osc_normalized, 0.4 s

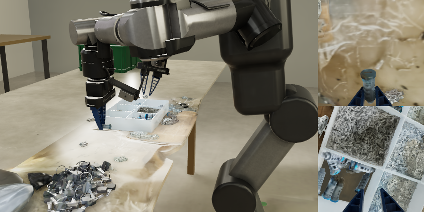R 358 -69 87, 14 24 -96, 87 44 24, 19. L 396 251 59, -1 -10 -100, -4 99 -10, 11. Camera -56 1169 401, 27 -92 -27, -96 -28 0

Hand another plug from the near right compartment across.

[-0.108, -0.116, -0.060, -0.252, 0.245, -0.573, 0.66, -0.013, 0.132, -0.243, 0.116, -0.002, -0.002, 1.00]
